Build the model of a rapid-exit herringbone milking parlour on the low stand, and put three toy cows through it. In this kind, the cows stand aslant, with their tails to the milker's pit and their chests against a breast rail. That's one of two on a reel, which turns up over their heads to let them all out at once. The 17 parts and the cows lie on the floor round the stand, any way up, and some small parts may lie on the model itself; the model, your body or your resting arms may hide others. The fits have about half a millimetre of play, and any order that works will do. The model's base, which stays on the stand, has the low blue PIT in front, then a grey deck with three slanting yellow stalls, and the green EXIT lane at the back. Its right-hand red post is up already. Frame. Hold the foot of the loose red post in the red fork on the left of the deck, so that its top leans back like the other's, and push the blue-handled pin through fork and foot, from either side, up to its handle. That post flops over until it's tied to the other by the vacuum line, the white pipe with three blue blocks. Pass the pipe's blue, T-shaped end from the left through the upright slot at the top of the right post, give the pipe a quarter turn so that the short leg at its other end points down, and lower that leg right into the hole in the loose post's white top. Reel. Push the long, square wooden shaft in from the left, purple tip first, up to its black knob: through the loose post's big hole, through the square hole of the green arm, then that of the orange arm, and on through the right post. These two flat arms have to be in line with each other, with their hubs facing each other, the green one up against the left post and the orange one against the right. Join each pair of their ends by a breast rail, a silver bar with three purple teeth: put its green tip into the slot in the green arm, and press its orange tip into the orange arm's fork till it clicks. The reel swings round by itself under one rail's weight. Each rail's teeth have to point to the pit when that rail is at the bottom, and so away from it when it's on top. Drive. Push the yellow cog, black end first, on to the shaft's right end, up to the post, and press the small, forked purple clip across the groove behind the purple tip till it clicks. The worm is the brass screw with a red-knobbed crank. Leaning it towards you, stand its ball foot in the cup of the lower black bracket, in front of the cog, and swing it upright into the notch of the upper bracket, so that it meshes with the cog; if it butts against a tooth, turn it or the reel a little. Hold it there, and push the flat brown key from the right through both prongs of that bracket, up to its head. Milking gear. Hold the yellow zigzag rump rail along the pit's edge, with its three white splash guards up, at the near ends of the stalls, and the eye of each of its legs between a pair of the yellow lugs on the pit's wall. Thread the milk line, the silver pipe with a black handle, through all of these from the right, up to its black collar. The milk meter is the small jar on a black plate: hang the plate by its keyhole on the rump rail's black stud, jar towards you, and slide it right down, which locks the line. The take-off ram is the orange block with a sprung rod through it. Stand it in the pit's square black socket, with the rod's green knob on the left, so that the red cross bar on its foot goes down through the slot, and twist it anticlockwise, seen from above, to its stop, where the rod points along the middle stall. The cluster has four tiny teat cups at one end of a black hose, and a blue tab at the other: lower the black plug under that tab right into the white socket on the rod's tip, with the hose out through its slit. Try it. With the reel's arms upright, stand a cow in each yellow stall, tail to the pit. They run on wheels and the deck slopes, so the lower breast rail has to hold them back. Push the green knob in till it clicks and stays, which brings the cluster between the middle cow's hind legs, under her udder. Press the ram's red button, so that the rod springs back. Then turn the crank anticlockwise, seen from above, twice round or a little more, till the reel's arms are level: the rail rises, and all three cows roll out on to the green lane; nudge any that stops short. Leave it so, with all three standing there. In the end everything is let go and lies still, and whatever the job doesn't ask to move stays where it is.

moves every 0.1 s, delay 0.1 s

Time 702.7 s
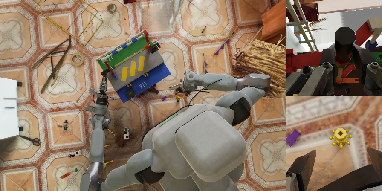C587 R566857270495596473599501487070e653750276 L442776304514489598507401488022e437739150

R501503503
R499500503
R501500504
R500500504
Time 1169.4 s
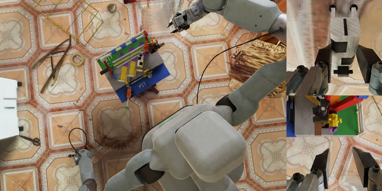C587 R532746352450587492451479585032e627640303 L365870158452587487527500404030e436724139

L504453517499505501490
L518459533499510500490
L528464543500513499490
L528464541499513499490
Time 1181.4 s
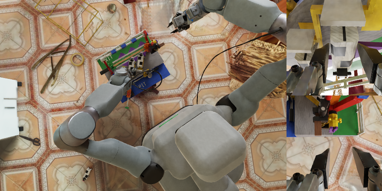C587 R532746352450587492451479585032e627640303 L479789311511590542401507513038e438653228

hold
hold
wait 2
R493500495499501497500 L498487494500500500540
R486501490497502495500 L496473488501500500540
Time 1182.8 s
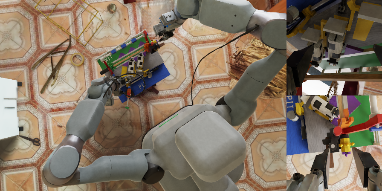C587 R516748341466593488457497590032e604632305 L472774295532587538406533503078e429650199

R486500490498501497500 L483496482497493491500
R495500498 L486497482497493493500
L485498472495491490500e502496476
L486499478497492492500e505492484
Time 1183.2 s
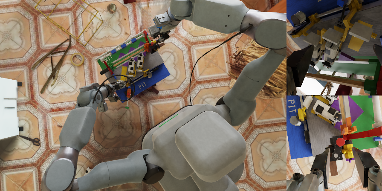C587 R512748338470594486459500591032e600632306 L467772287539585536411544494078e427652189

L484503477496490495500
L486503471495488494500
L489504473495490495500
L490507474495490497500e508489489
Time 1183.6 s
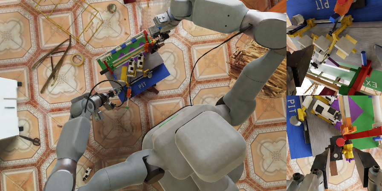C587 R512748338470594486459500591032e600632306 L462773277543582537418553478078e428651179

L489510470494487498500e512485490
L492510473494490498500
L494512474495489500500
L492516470494486502500
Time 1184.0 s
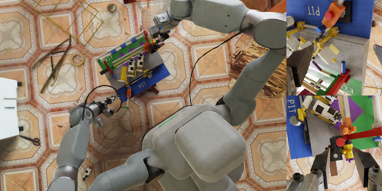C587 R512748338470594486459500591032e600632306 L457776265540584538426553460078e432647174

L497512475495490501500e509488499
L498513477495490502500e509487503
L494519472493487504500
L500515478494491502500
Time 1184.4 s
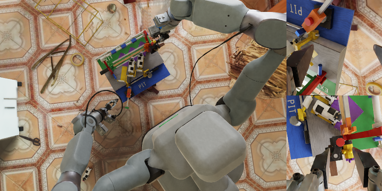C587 R512748338470594486459500591032e600632306 L454782256530588537433547443078e435643172

L499514479494491503500
L494518474494486506500
L499514478495491503500
L500513477495491502500
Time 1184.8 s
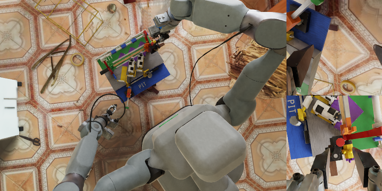C587 R512748338470594486459500591032e600632306 L452788247519592534441539429078e437642172

L491517472494487505500
L497514476495490503500e498504494
L496513477496490502500e497506492
L491516474497487503500
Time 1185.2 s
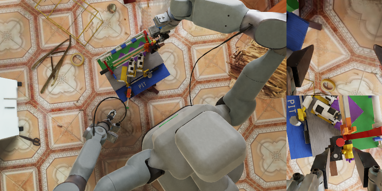C587 R512748338470594486459500591032e600633306 L449794238509595530451531419078e436642171

L494514476497489503500
L494513475497489502500
L490514471497487503500
L491513473497489503500
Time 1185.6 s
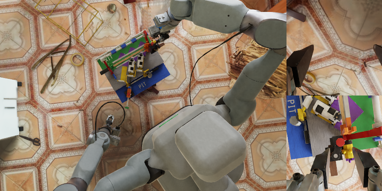C587 R512748338470594486459500591032e600633306 L444799228499596528464526410078e435644169

L490512474497489502500
L486513470498487502500
L485512471499488503500
L483511472499488503500
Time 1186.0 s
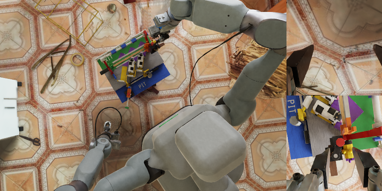C587 R512748338470594486459500591032e600633306 L438804217490597524479522405078e434646167

L482510471500488503500
L480510471500488503500
L480509470500488503500
L477508471501488503500
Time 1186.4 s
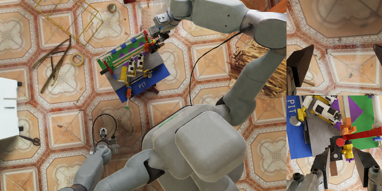C587 R512748338470594486459500591032e600633306 L431808206482596522494522403078e434648164

L478508471501489503500
L478509470500489503500
L479510469500488503500
L479510471500489503500e499510486
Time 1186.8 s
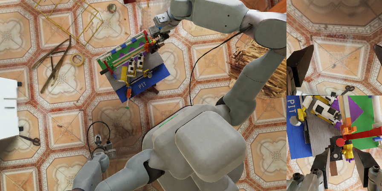C587 R512748338469594486459500591032e600633306 L422811195475595520510524403078e434651161

L480512471498489502500
L480514471498488502500
L481514471498488502500
L483515471497488502500
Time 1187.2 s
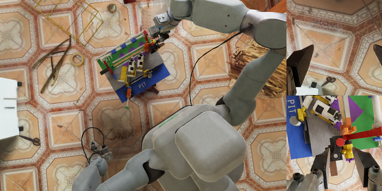C587 R512748338469594486459500591032e600633306 L414815183469594514525523406078e433655156

L483516471496488502500
L485517471496488502500
L484518471496488502500
L485519471496488501500
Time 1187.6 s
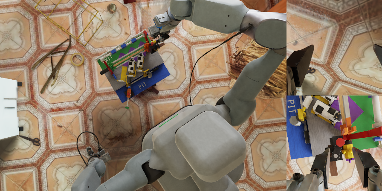C587 R512748338469594486459500591032e600633306 L407822172465594504541519411078e431662152

L486518472496489501500
L486519472495488501500
L487520472495487501500
L487518476496489501500
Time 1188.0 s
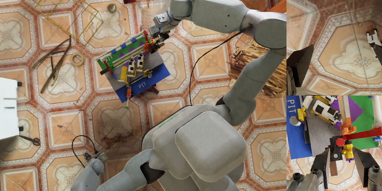C587 R512748338469594486459500591032e600633306 L402830160464593491556514419078e430670148

L488519475495489500500
L487521473494487500500
L488519477495489501500
L488519477496489501500
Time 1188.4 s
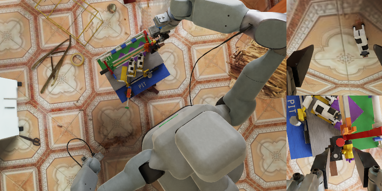C587 R512748338469594486459500591032e600633306 L398838150467592479569508429078e429680145

L489522474495487500500
L489520476495488501500
L489519478496489501500
L491518478496490500500
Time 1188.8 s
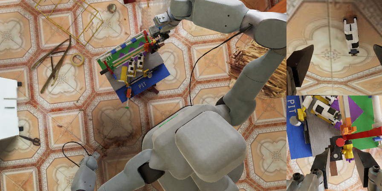C587 R512748338469594486459500591032e600633306 L395846140472590468581504441078e429691141

L491516480496491500500
L492512485496492500500
L494510488497494500500
L495509490498495501500
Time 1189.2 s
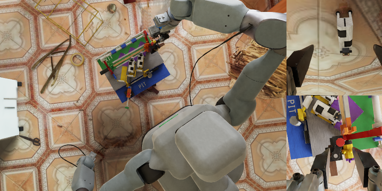C587 R512748338469594486459500591032e600633306 L392852133477588460587501451078e430700140

L497507491498496500500
L498506493499496500500
L497506494499497500500
L499506494499497500500
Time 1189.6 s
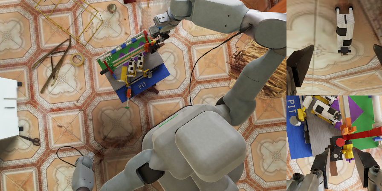C587 R512748338469594486459500591032e600633306 L391854130479587456590500456078e431704139

L500506495499497500500
L499505495
L500503497
L501501498
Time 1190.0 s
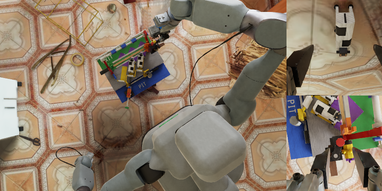C587 R512748338469594486459500591032e600633306 L390856128480587455591500458078e432707139

L502501499
hold
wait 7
L499508495500499500487
L498515491500500500487
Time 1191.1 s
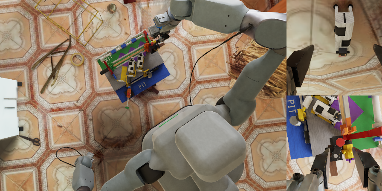C587 R512748338469594486459500591032e600633306 L390857128480587455591499459077e432708139

L496518489500500500490
L495516489
L495509493
L495507494
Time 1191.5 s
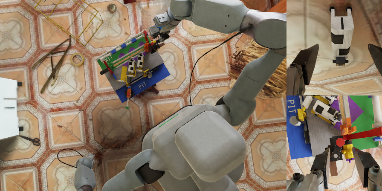C587 R512748338469594486459500591032e600633306 L390864124481587455591499459066e433714138

L495508495
L497509495
L496507496
L496506496
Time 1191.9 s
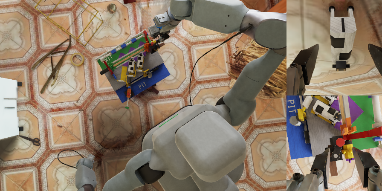C587 R512748338469594486459500591032e600633306 L389867122481587455591499459066e434718138

L497503497
L497503498
L497505498
L498506497
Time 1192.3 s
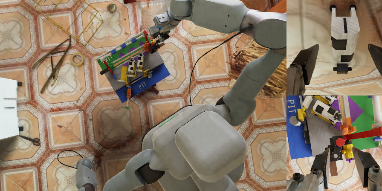C587 R512748338469594486459500591032e600633306 L388869121480587455591499459066e435720139

L498503498
L498500500
hold
hold
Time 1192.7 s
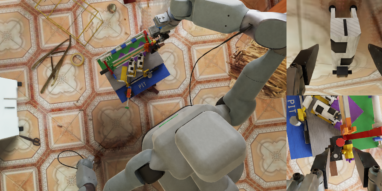C587 R512748338469594486459500591032e600633306 L388871120480587455591499459066e435721139

hold
L499500501500501499460
L499500500500501499460
L499499499500500500460
L500500500500500500464
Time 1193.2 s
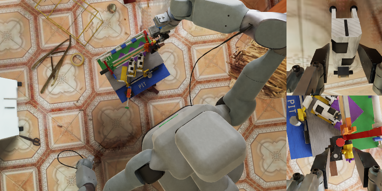C587 R512748338469594486459500591032e600633306 L388871120481587455591499458033e435721139

L499500500500500500471
L499500500500500500471
L500500500500500500471
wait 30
L499481500
L499462500
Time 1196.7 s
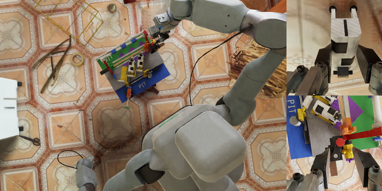C587 R512748338469594486459500591032e600633306 L388870120481587455591499459030e435719139

L491450507498508501490
L493452517498515501490
L498457523498518500490
L498457522497519500490
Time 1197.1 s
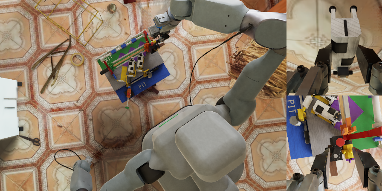C587 R512748338469594486459500591032e600633306 L384850125473586456585499447030e431701140

L499459524498519500490
L499460524498519500490
L501462525498519499490
L501463526498519499490
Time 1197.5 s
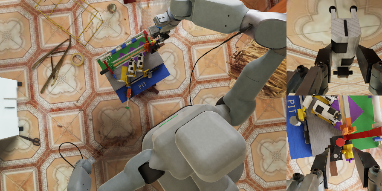C587 R512748338469594486459500591032e600633306 L382833135461584463567498426030e429683144

L502464527498519500490
L504466527499519500490
L507470529499519499490
L508471529498519499490
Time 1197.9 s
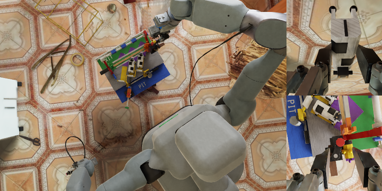C587 R512748338469594486459500591032e600633306 L382818147451583473543497410030e430667150

L511475532499519498490
L512478534499519498490
L514484533500517499490
L515488532500515498490
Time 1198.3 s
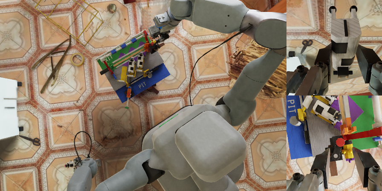C587 R512748338469594486459500591032e600633306 L385808161447584486517495402030e432656157

L516490530500514498490
L515491531500514499490e505489504
L516491530500513498490e506490502
L514488531501512498490
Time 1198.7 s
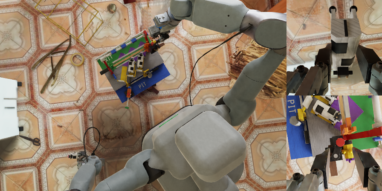C587 R512748338469594486459500591032e600633306 L392805174448585497496494400030e433651161

L512485531500513499490
L513486531500513499490
L514482533500514499490e511483505
L515478535500515499490e515480504
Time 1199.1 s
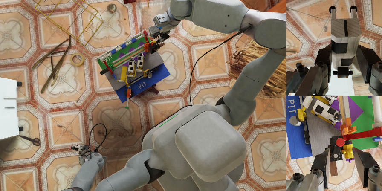C587 R512748338469594486459500591032e600633306 L398799187450586507477495403030e437644165

L513470540500516500490
L514466543500517500490
L513461543500517501490
L512459541500516501490
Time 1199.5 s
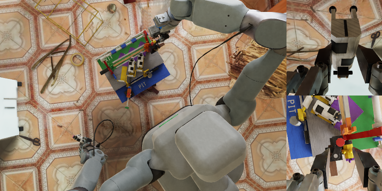C587 R512748338469594486459500591032e600633306 L404787203453587518454494411030e446633169

L510457540500516501490
L509455540500515502490
L511460540500515502490
L514467541500515501490e532485495
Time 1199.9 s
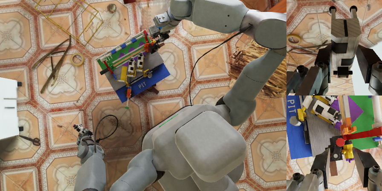C587 R512748338469594486459500591032e600633306 L409770219458586528436493424030e462621172

L514476536500513501490e520492494
L514482534501512501490
L516488531501511501490
L516490531501511501490
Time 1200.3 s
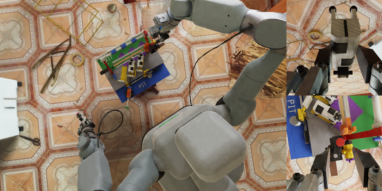C587 R512748338469594486459500591032e600633306 L416761234463586535423493437030e470617171

L518493530500511500490
L518495530500511500490
L518497530500510500490
L518499530500510500490
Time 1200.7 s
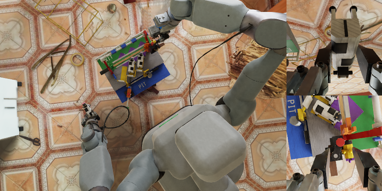C587 R512748338469594486459500591032e600633306 L424759246470586541414494449030e470617173

L518500529500511500490e488504505
L518501529500510500490e486505505
L519502530501509499490
L520503529500510499490
